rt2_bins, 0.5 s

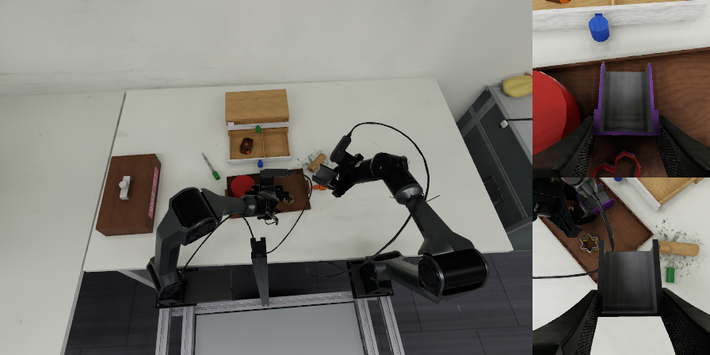R 251 -190 178, 35 39 -85, 80 -59 6, 52. L 303 5 22, 63 -4 -78, -6 -100 0, 52. Camera -171 18 954, 49 -1 -87, -5 -100 -1

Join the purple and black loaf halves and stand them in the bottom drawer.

0 128 128 128 128 128 128 152 124 130 155 143 138 111 151
